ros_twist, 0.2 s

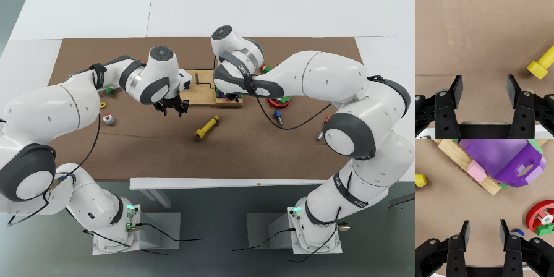R 446 -117 126, -5 -25 -97, 67 -72 15, 44. L 358 165 130, -2 4 -100, -10 -99 -4, 58. Camera -179 1 1049, 42 2 -91, 0 -100 -2

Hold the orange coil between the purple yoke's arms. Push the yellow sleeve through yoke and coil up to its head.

right_twist: {linear: {x: 0.059, y: -0.072, z: 0.013}, angular: {x: 0.06, y: 0.00, z: -0.46}}
right_gripper: {position: 0.044}
left_twist: {linear: {x: -0.038, y: -0.094, z: -0.018}, angular: {x: 0.01, y: 0.02, z: -0.45}}
left_gripper: {position: 0.058}
